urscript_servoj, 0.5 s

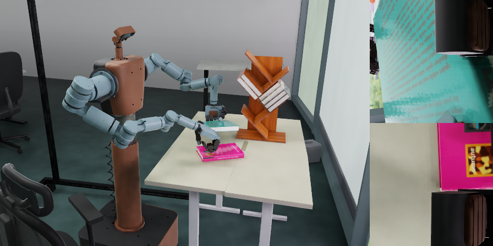R joints 146 -108 9 49 -1 -40 -114, 482 22 72, -42 -6 -91, -91 -5 42, 45, tips -75 -72 110, -80 -125 116, -59 -139 115, -14 -82 63, 5 -92 54. L joints -128 -49 -74 78 -48 -106 69, 473 381 78, 38 -92 -2, -34 -12 -93, 20, tips -65 85 94, -74 119 110, -50 129 109, -12 83 62, 8 91 53. Camera 980 -1679 856, -32 88 -34, 94 34 0
servoj([2.5422, -1.8778, 0.1582, 0.8468, -0.0201, -0.6901, -1.9923]) # right
rq_move(176) # right
set_thumb([-0.075, -0.072, 0.110]) # right
set_index([-0.080, -0.125, 0.116]) # right
set_middle([-0.059, -0.139, 0.115]) # right
set_ring([-0.014, -0.082, 0.063]) # right
set_little([0.005, -0.092, 0.054]) # right
servoj([-2.2254, -0.8499, -1.2836, 1.3581, -0.8373, -1.8575, 1.2035]) # left
rq_move(220) # left
set_thumb([-0.065, 0.085, 0.094]) # left
set_index([-0.074, 0.119, 0.110]) # left
set_middle([-0.050, 0.129, 0.109]) # left
set_ring([-0.012, 0.083, 0.062]) # left
set_little([0.008, 0.091, 0.053]) # left

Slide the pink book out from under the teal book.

servoj([2.5506, -1.9837, 0.1156, 0.6740, -0.0411, -0.6240, -1.9318]) # right
rq_move(172) # right
rq_move(233) # left
set_thumb([-0.065, 0.085, 0.095]) # left
set_index([-0.074, 0.120, 0.110]) # left
set_ring([-0.012, 0.082, 0.061]) # left
set_little([0.008, 0.092, 0.053]) # left
